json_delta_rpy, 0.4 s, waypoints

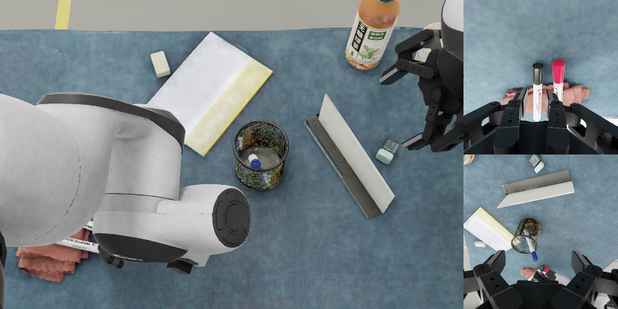R 387 -239 266, -2 46 -89, -96 -24 -11, 85. L 297 178 51, 20 60 -77, -95 32 0, 25. Camera 20 -17 1004, 38 0 -92, -1 -100 0

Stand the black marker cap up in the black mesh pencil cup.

{"right": {"position": {"x": -1.3, "y": 1.8, "z": -3.4}, "rotation": {"roll": 0.0, "pitch": 0.1, "yaw": 0.1}}, "left": {"position": {"x": 7.4, "y": 18.7, "z": -22.1}, "rotation": {"roll": 0.1, "pitch": -0.2, "yaw": -0.2}}}
